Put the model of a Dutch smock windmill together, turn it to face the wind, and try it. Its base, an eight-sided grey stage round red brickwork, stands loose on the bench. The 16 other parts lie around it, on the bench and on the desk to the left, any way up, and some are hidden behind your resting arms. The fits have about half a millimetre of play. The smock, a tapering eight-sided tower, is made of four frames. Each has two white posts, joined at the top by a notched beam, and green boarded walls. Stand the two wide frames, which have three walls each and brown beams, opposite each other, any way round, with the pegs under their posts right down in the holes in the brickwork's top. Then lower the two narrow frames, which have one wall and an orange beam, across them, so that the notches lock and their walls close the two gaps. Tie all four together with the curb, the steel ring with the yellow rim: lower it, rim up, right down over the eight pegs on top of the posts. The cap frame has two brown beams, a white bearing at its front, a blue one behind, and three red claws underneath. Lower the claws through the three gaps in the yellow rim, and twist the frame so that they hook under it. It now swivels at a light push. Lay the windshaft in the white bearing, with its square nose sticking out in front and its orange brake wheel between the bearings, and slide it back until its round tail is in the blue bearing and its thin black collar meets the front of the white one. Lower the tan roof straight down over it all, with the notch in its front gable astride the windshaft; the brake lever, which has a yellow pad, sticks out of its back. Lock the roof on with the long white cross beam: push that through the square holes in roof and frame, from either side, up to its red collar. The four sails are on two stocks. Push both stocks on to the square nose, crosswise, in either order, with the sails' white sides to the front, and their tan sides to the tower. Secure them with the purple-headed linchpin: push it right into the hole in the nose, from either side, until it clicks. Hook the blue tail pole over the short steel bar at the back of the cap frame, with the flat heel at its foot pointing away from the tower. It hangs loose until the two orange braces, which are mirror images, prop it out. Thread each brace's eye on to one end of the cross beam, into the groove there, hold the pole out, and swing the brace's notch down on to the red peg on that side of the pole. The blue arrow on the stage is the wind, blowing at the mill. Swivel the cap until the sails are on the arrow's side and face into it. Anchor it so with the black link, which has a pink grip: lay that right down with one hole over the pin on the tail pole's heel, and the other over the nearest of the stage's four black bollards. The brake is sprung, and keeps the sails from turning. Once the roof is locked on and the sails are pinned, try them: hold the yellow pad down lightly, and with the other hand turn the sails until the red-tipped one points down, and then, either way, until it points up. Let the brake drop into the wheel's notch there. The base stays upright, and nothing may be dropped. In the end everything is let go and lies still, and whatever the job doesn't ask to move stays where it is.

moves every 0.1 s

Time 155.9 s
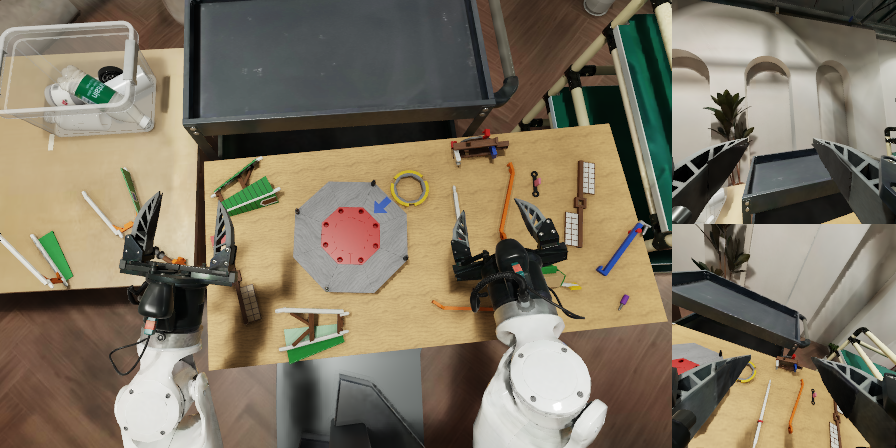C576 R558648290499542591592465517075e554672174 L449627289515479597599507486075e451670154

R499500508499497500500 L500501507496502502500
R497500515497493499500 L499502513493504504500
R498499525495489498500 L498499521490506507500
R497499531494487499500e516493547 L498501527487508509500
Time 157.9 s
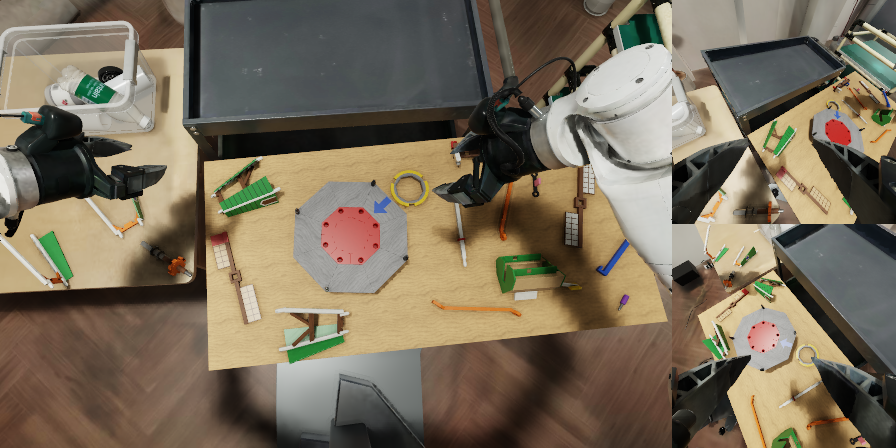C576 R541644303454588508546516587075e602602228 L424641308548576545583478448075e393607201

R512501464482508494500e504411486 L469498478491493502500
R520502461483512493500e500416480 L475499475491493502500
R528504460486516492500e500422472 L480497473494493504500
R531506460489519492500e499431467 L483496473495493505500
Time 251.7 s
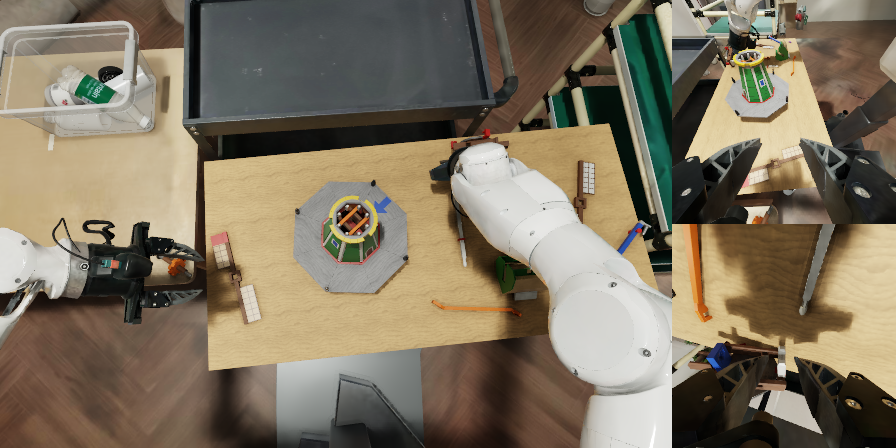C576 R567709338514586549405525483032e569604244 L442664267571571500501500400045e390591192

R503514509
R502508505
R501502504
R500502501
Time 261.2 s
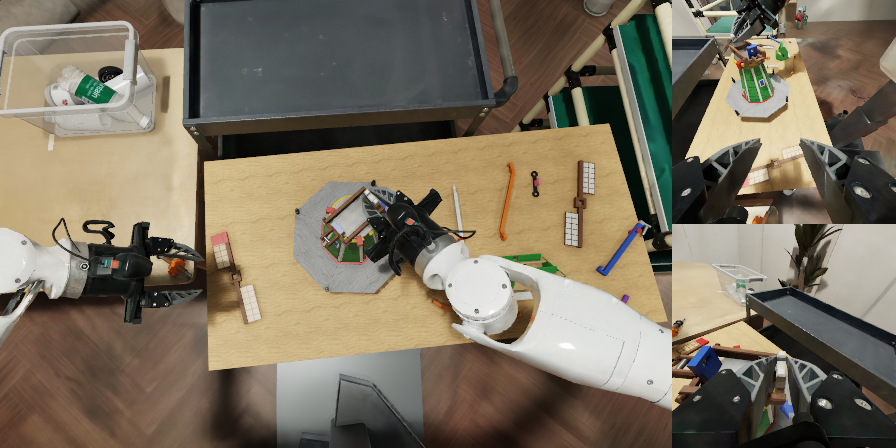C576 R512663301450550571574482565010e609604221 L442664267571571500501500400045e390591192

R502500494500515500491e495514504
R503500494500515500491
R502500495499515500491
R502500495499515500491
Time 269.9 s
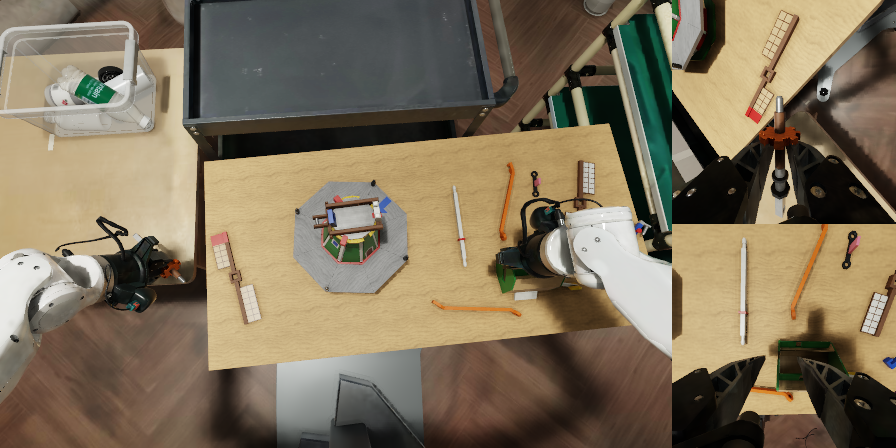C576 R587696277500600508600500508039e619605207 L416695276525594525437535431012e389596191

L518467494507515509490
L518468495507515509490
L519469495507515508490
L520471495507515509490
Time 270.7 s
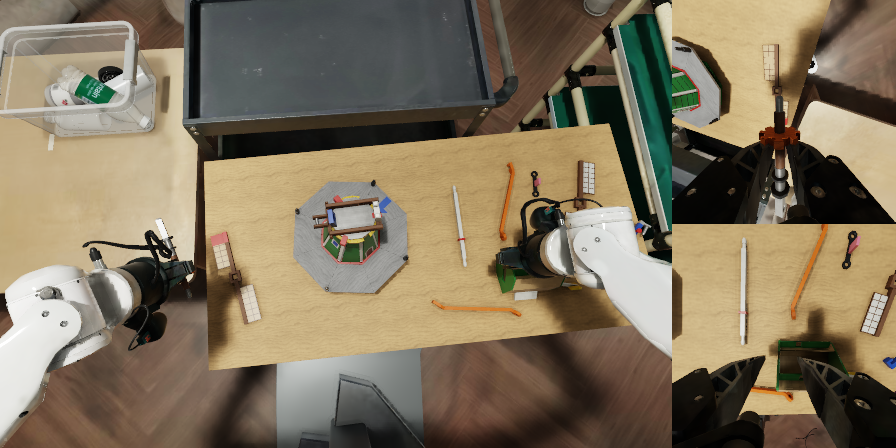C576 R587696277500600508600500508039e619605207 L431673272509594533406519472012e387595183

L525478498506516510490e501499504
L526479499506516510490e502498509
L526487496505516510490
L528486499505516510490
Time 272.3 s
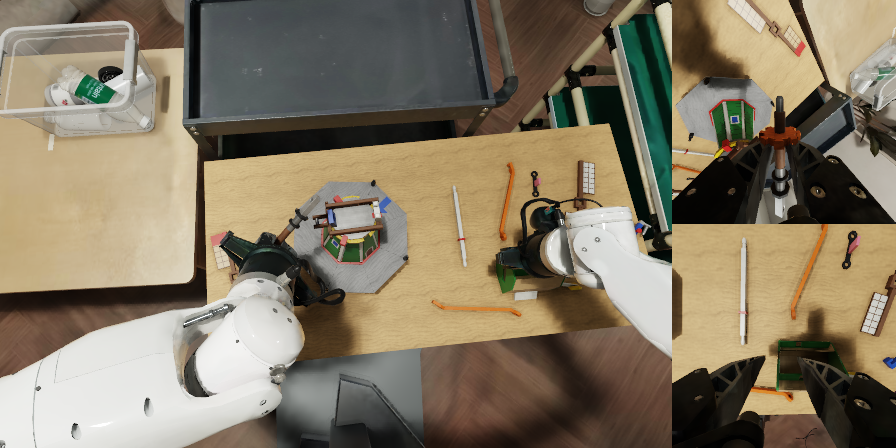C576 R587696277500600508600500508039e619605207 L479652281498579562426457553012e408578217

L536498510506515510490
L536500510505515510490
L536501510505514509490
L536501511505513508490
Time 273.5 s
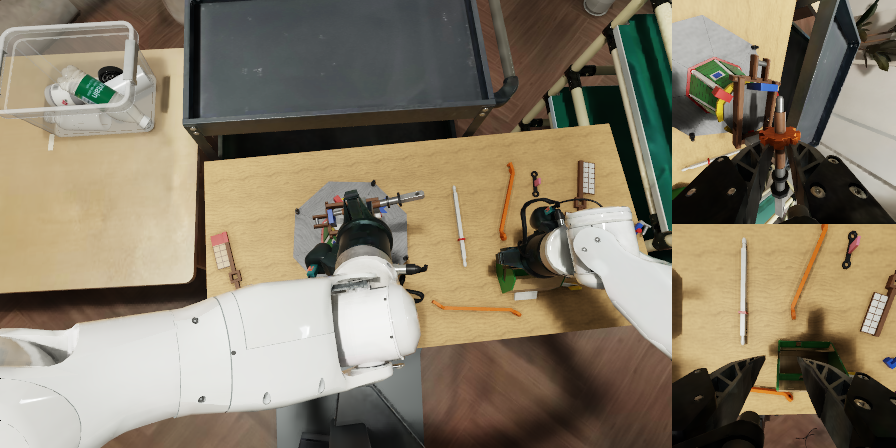C576 R587696277500600508600500508039e619605207 L512654294507568573473431567012e440569232

L504507500
L501511500e513493499
L501511500e515491498
L502505501
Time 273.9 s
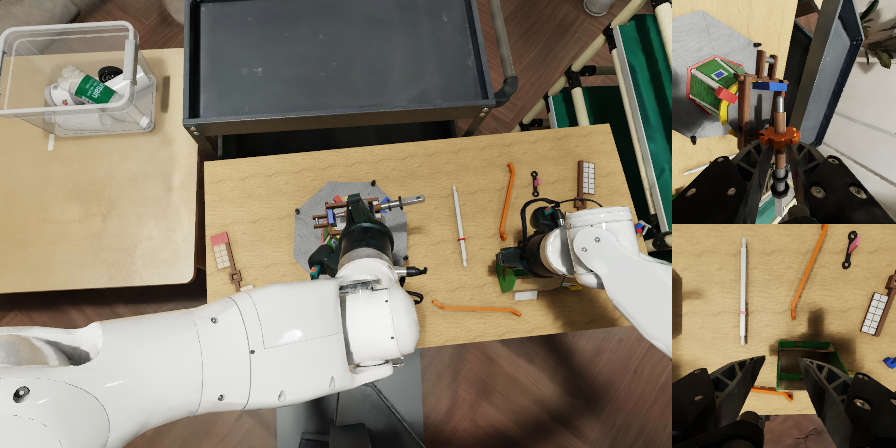C576 R587696277500600508600500508039e619605207 L512658294507568573474431567012e444568233

L501506501500501501490
L500507501
L501508500
L501507500e508499501
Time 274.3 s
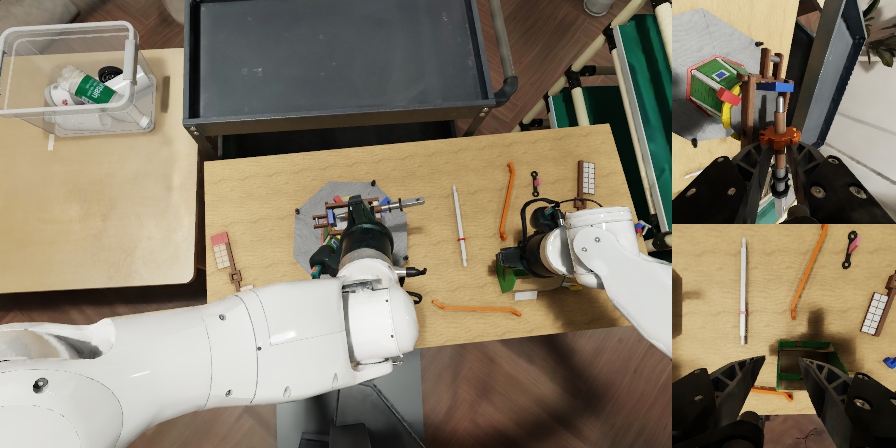C576 R587696277500600508600500508039e619605207 L513661294508568573474431567012e445569233

L500504500e507497500
hold
hold
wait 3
L499500501499500500490
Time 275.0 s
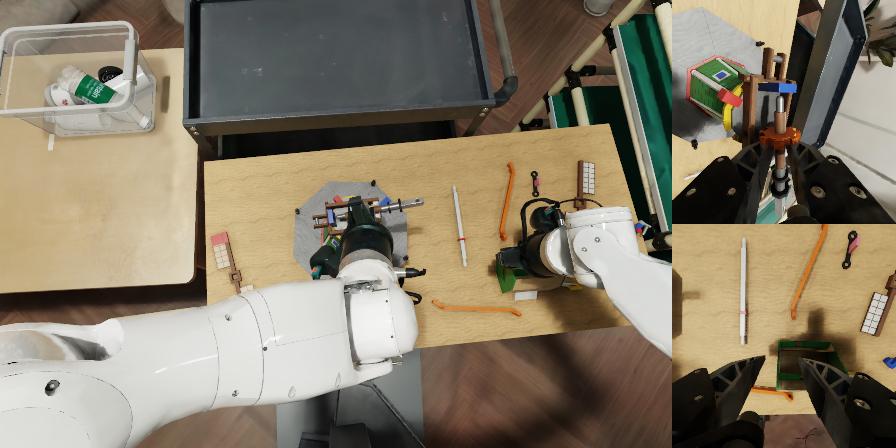C576 R587696277500600508600500508039e619605207 L513662294508568573475431568012e447568233

L497500500
L495500501
L494500500
L495500500
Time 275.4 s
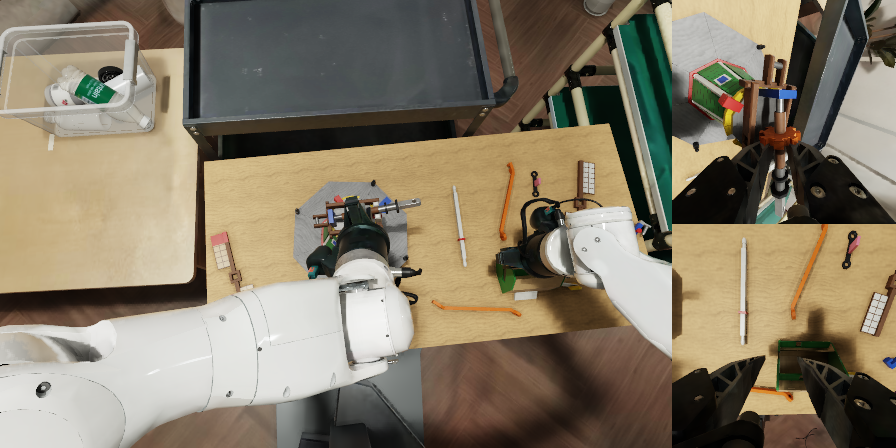C576 R587696277500600508600500508039e619605207 L511662294507569572475431568012e446568233

L495501500500500501490
L495502500500500502490
L496502500500500503490
L497503499499500504490e510494498
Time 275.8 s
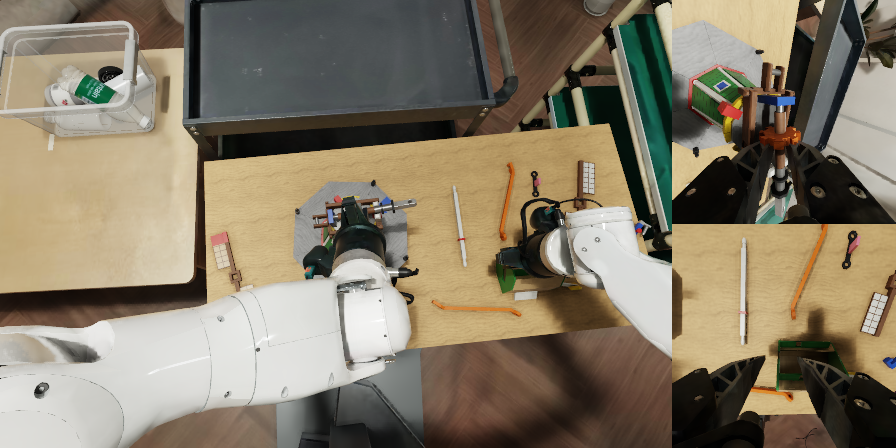C576 R587696277500600508600500508039e619605207 L509662294505569572477431568012e446567233

L498502499499500503490e510493498
L498501500
hold
hold
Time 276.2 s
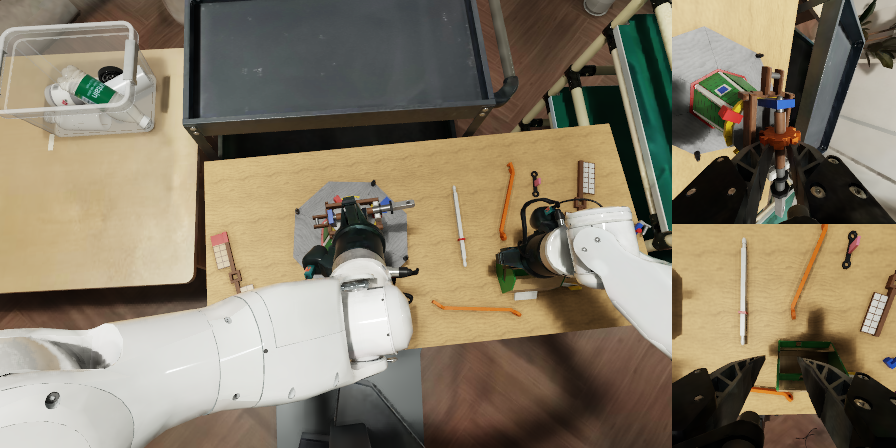C576 R587696277500600508600500508039e619605207 L509663294504569572478430568012e448566232

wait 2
L499500500503499501490
L500500500505499501490
L501501499508499501490
L500500499510498501490
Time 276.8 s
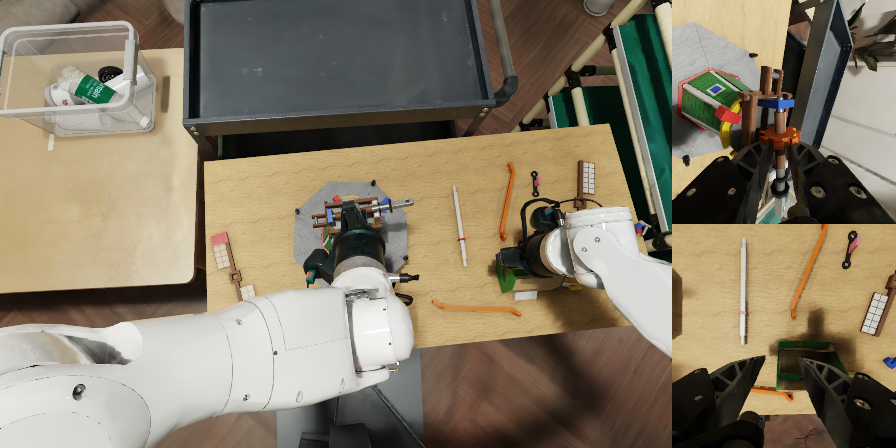C576 R587696277500600508600500508039e619605207 L508662294502562578477424561012e450567233

L501501498510499502490
L501501499511499502490
L501501499511499502490
L502501498510499502490
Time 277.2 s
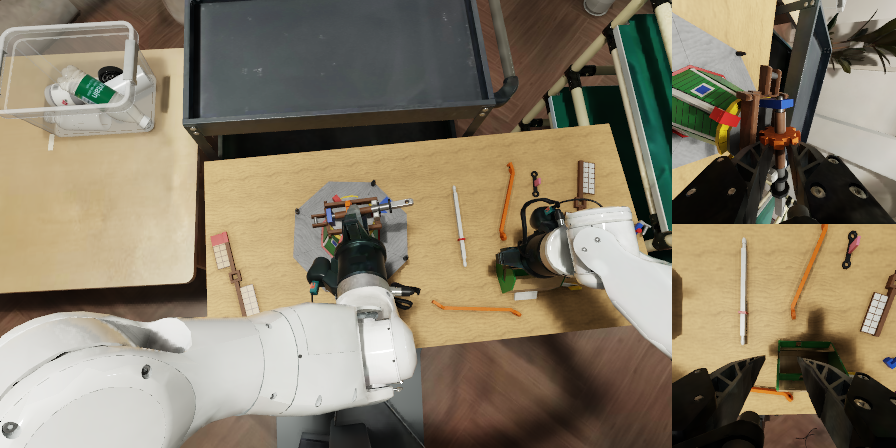C576 R587696277500600508600500508039e619605207 L508662295498549587478415547012e456571236

L502501498510498501490
L502501498511498501490
L502502499506500501490
L502502499e508499499
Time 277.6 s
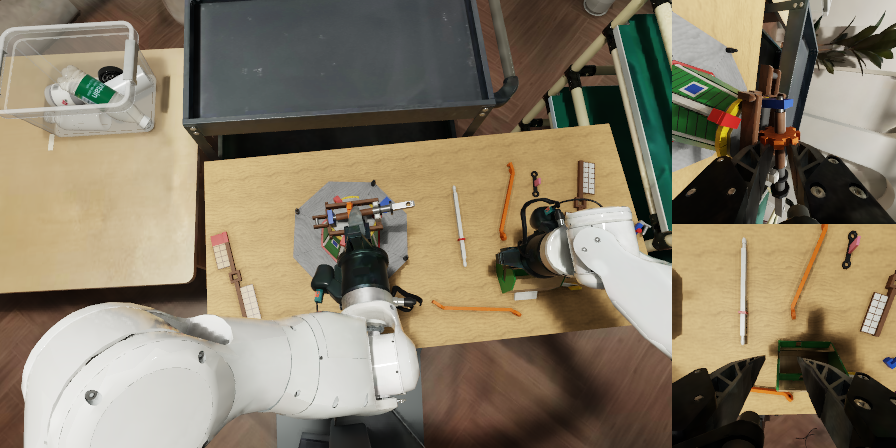C576 R587696277500600508600500508039e619605207 L509662294496539592478410537012e461575237

Le506497498
hold
hold
hold
hold
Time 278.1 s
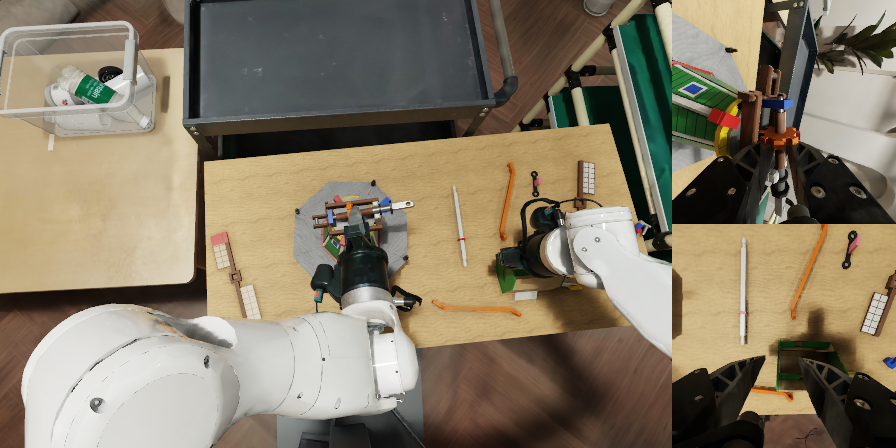C576 R587696277500600508600500508039e619605207 L509662294496539592479410537012e462574237

R498513501499500500485
R496526502499500501485
R496530501499499501492
R500528501
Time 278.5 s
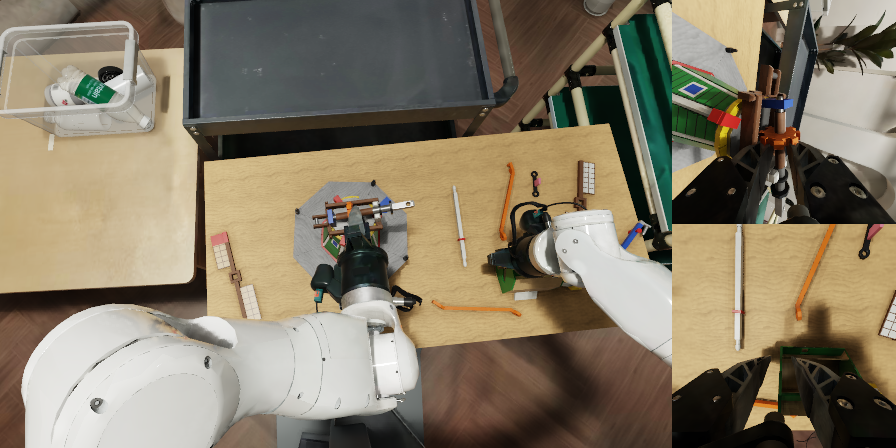C576 R586706278498600507600501509025e617608210 L509662294496539592479410538012e462574237

R500519501
R500511500
R499505501e497495506
R499503500e498493506
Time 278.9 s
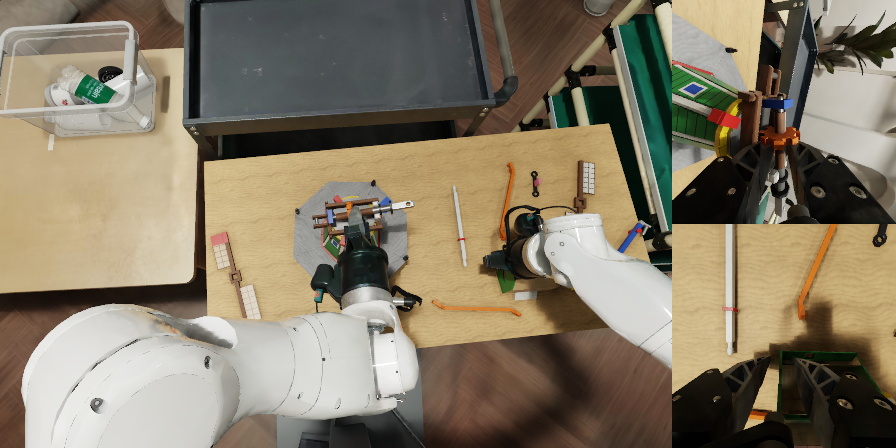C576 R586710278498600507600501509025e616608212 L509662294496539592479410538012e462574237

R500500502500500499475
R499499502500500500475
R498499501501500500488
hold
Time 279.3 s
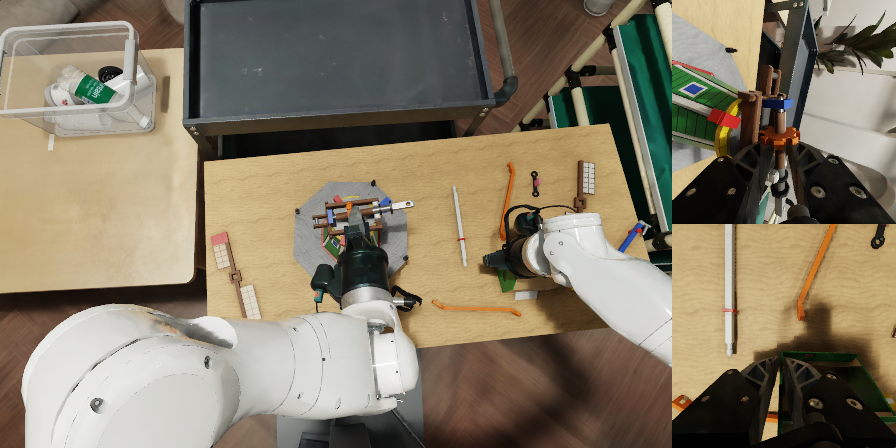C576 R586710278499600507600500508003e615607212 L509662294496539592479410538012e462574237

hold
hold
R499489501
R499478500
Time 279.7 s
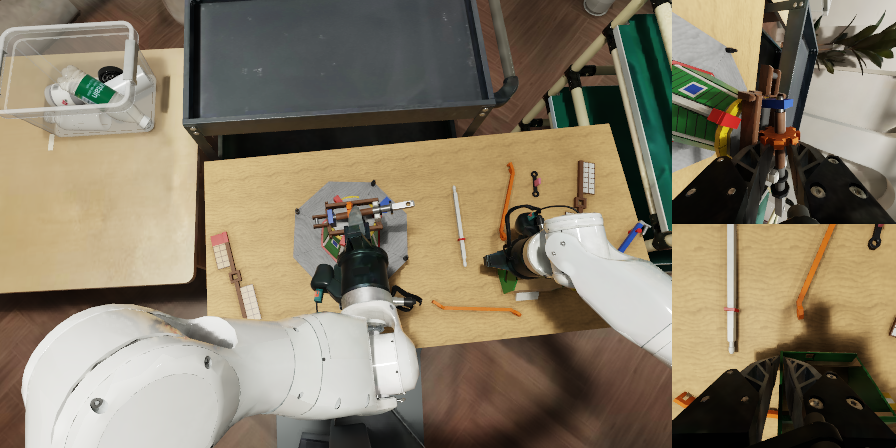C576 R586708277499600507600500508003e616607211 L509662294496539592479410538012e462574237

R500472502
R499471503
R498482503
R498494502
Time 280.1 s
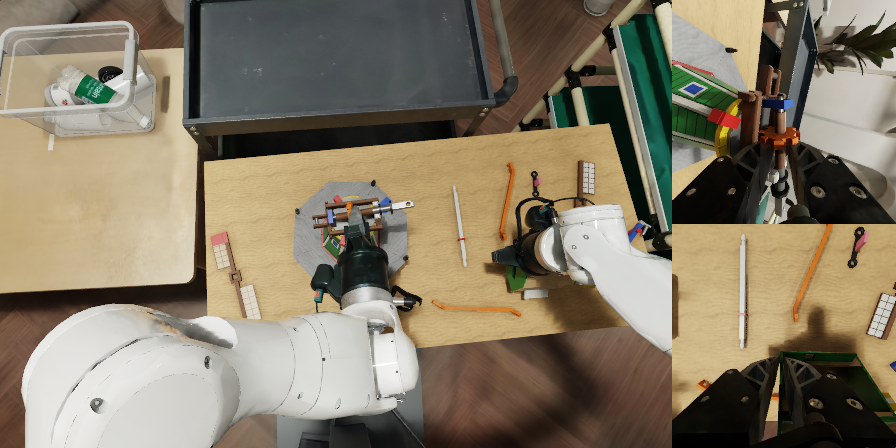C576 R586699278499600507600500508003e618604209 L509662294496539592479410538012e462574237

hold
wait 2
R500494501503497500498 L500500500500499500514
R500489503507495501498 L500500500500499500509
R499482505512492501498 L500498496500500500505
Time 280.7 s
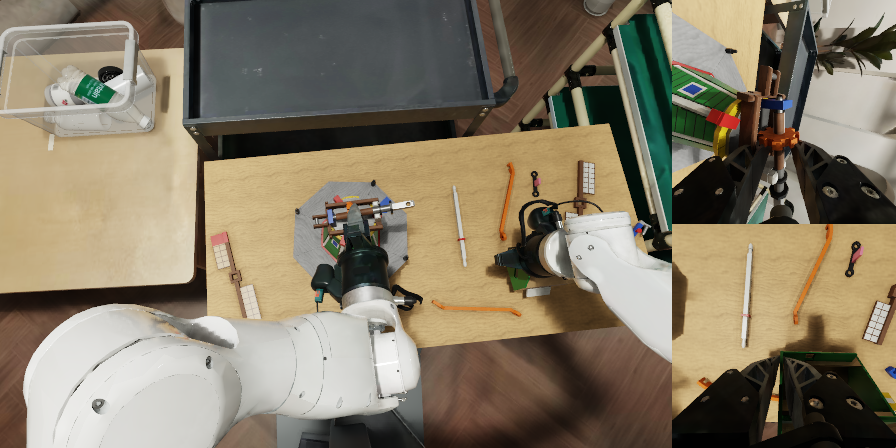C576 R587696279498599514599500514003e620603205 L508662294495539592478410537021e462573236

R499478505515490501498 L501497491e511489494
R498476505516490501498 L501493481e515482490
R498476505516490501498 L502488474
R497476505516489501498 L503486469501502501515
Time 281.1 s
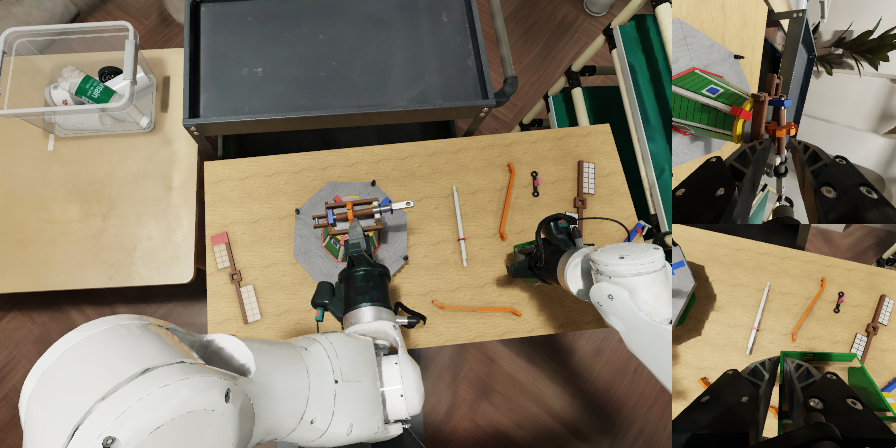C576 R587687281492593536596497528003e624602191 L509659286495539592478410537023e466568233

R498476505516489501498 L502486468500501501515e516479485
R498476505516489501498 L501485468499499500508e519475481
R499476505516489500498 L502481469500499499500
R498477504516489500498 L499480478498493496500
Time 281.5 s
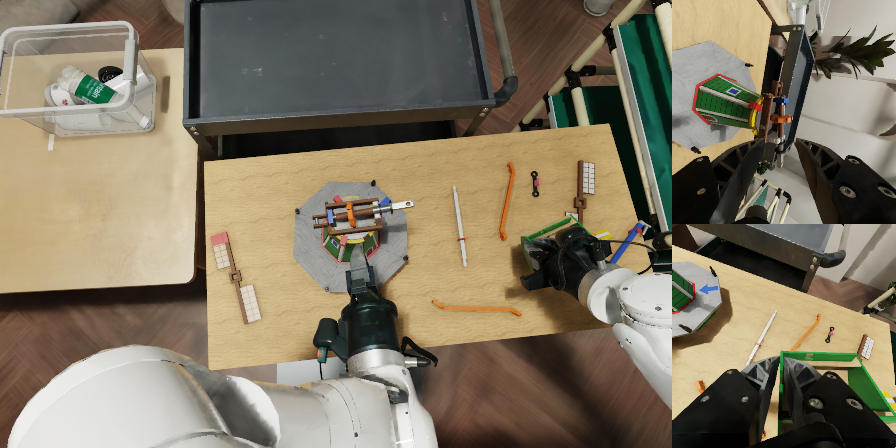C576 R586677283483582555590490542003e627602178 L509653273492541591475411538034e470560228

R497477504515489500498 L495481487495487493500e500476482
R497479503515489499498 L494479497494485491500e498473479
R497479504515489499498 L497477501495485491500
R497481502514488498498 L495479502495484491500
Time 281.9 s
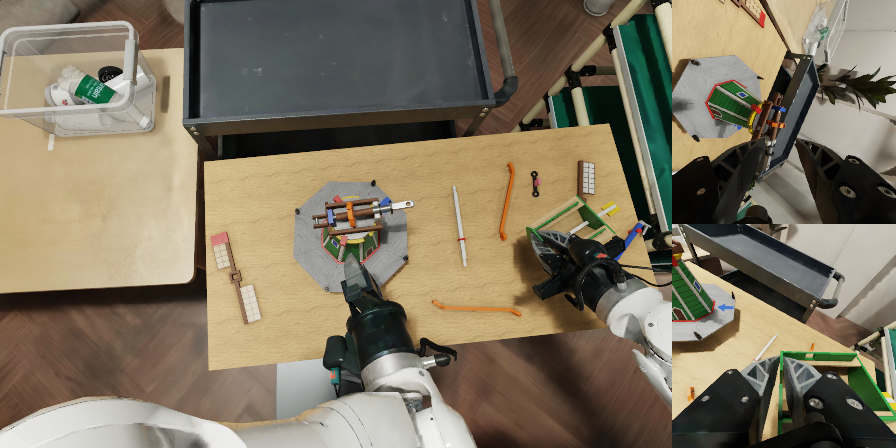C576 R585668284473567569581478554003e627601169 L507646270478551583456419538034e469552222

R496482502514488497498 L494481501494484491500e493482483
R496484501514488497498 L494480501494484491500e496479479
R495485501513488497498 L496477503496484491500
R496486501513489496498 L496480502495484490500
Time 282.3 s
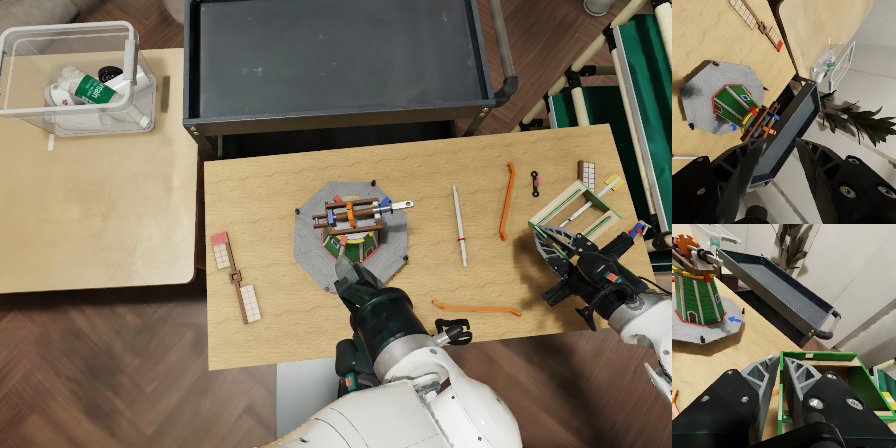C576 R582660285462553576569463562003e626601164 L504639270467562571437429532034e466546216

R496486502513489495498 L495481501495484490500e495486483
R494488500512488495498 L495482501495483490500e499484479
R494488500513488494498 L495480502496484491500
R494490500512489493498 L495483501496484491500
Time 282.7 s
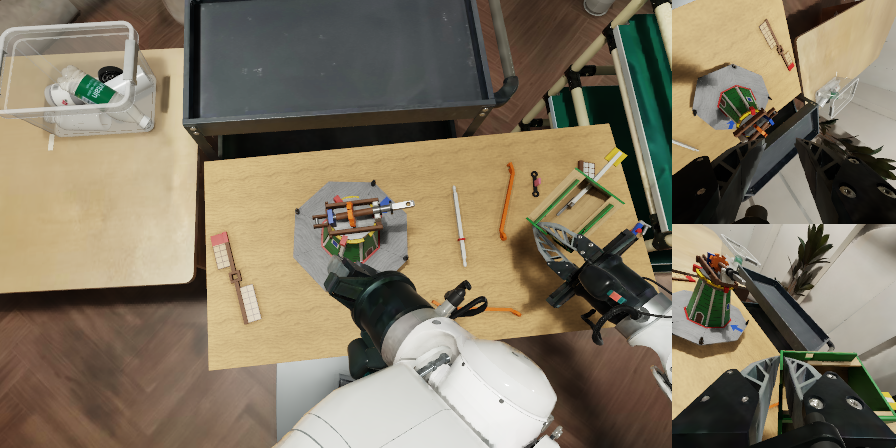C576 R579654285451541577554445564003e626601162 L502632269461572557421442519034e464542211

R493491501512489493498 L494484501496484491500e498492488
R492491501513488493498 L495486501496484490500e501490485
R491492500512489492498 L495484502497484491500
R490493500512490492498 L495486501497483491500
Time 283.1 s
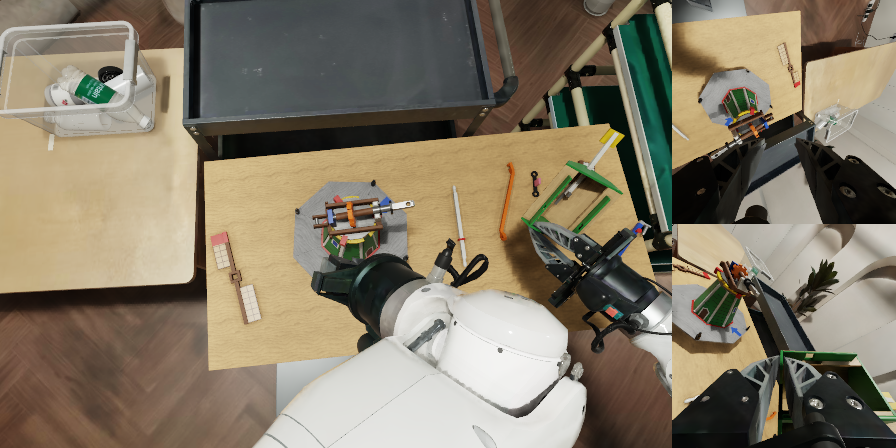C576 R575650285442532575536428559003e626601163 L500627269459581542411454502034e463539207

R488492500513490492498 L495488501497483490500
R488494499513490491498 L495489501497483490500e499494489
R487494499513490491498 L494490500497483490500e502493487
R486495499513491491498 L495488501499484491500
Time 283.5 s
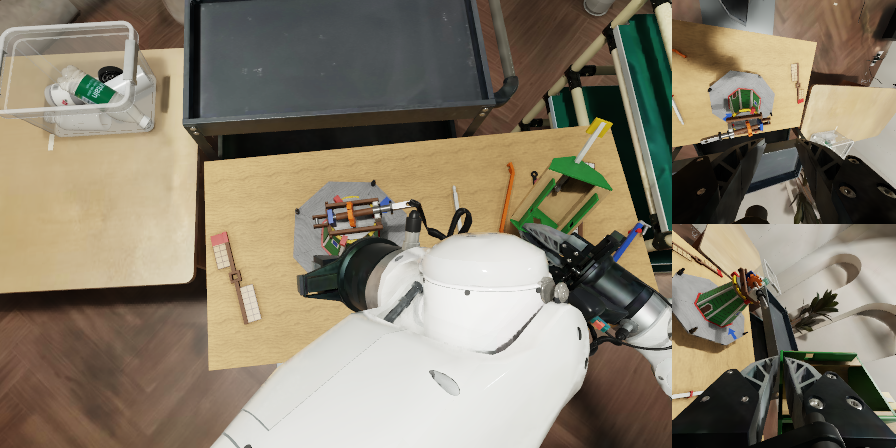C576 R569647284435525571518413547003e626601166 L498623268463588528408468480034e462538205

R486495500514492491498 L495490501499483491500
R485496499514492491498 L494491501498483490500
R484497498514493491498 L494493500498483490500e496496493
R483497498515494491498 L493494500498483491500e498495491
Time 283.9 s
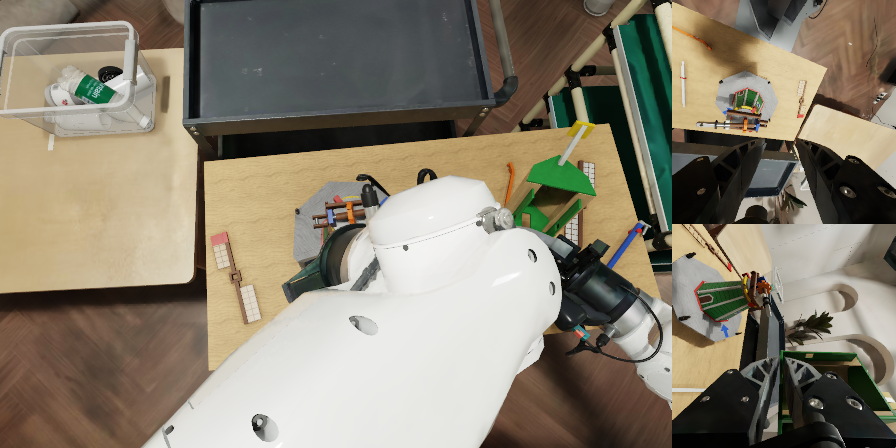C576 R563645283430519569501404527003e627601168 L496620268470594517412480457034e460537204

R481498498515494491498 L495492501500483491500
R480500497514494490498 L495493500499483491500
R481500496514494490498 L494494500498483491500
R480500496515495491498 L494495500498483491500
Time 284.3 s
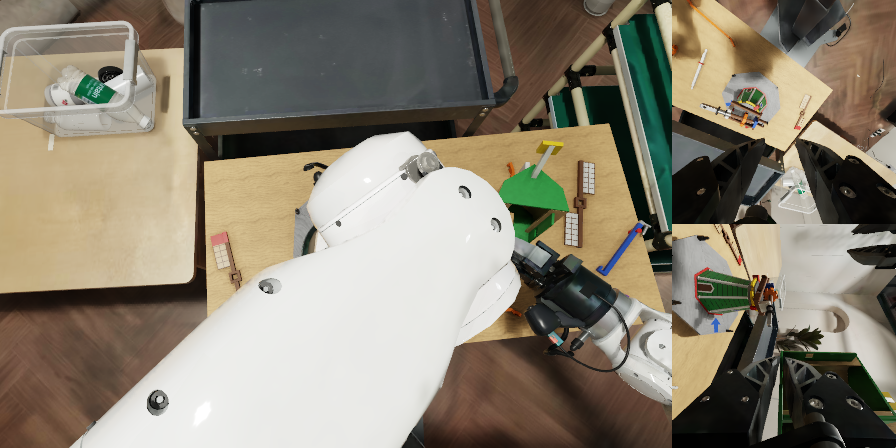C576 R556645282427513567485401504003e627602171 L494617267479597509424490436034e457536202

R479502496515495491498 L494496500498482491500e494498495
R477504495514495490498 L494496500498482492500e494498495
R477504495514496489498 L494495501499483492500
R476505494514495489498 L494497500498483491500
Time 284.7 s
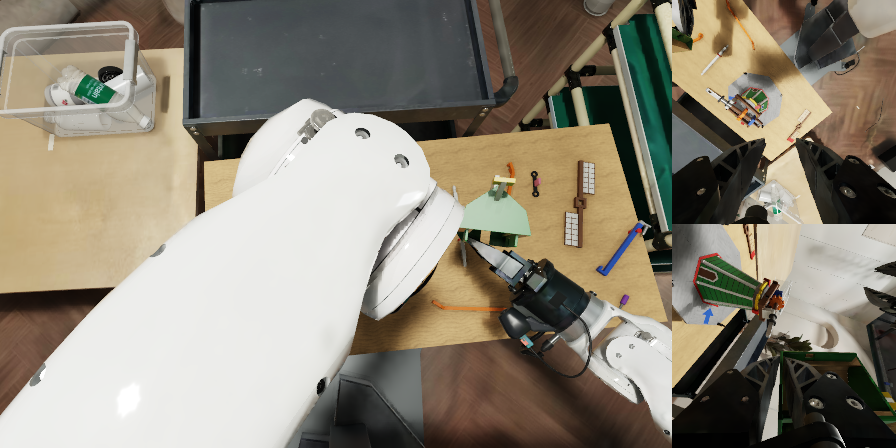C576 R547646280425510565471407480003e627602176 L492616267490599502442496418034e453536201

R475506494514495489498 L494498500498482492500
R475508494514496489498 L494499499498482492500
R474508493514496489498 L494499499498483492500
R473510493513496489498 L494499499497483492500
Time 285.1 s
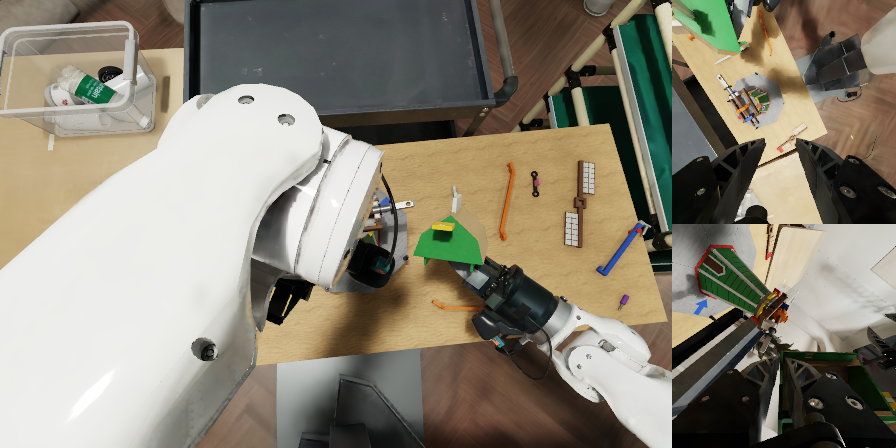C576 R537649277423509563457420458003e626603182 L490616267502600498466499406034e448536201

R473510493513496488498 L494500499497482492500
R472511492513496488498 L494501500497482492500
R471512492513497488498 L494502500497483492500
R471514492512497487498 L493503499497483492500
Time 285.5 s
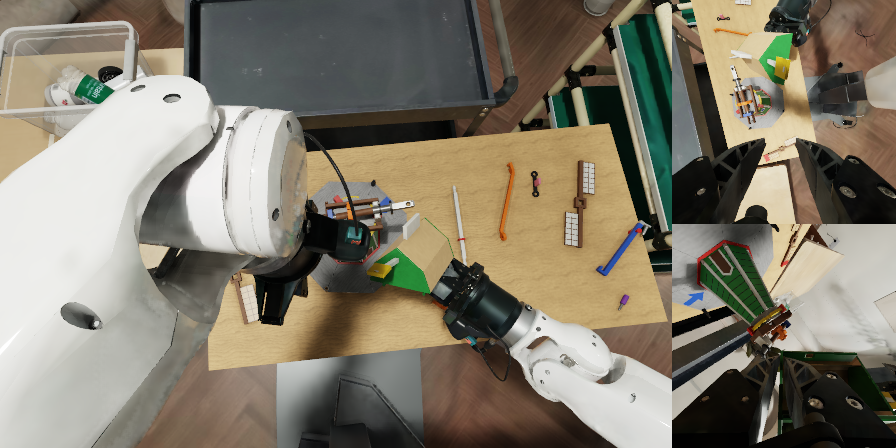C576 R526655274422510561446439442003e625605190 L488616267514599497492498400034e443537200

R471513492512497487498e496512516 L493503498496482492500
R470513492512497487498e495514517 L494503499495482492500
R470512492513497488498 L494504500495483493500
R470512492513497488498 L493506499494484493500
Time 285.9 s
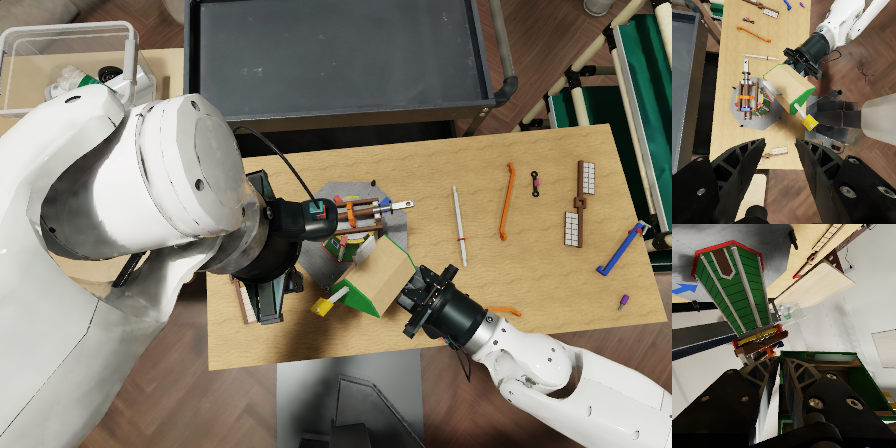C576 R514661271422514561439464430003e622610198 L486618266526597495517491402034e437538199

R470514491512497487498 L493508498494483492500
R470514491512497487498 L494510499493483491500
R470514491513497488498 L494510498493484491500e477511502
R482508494507498494498 L493511499492484492500e478511502
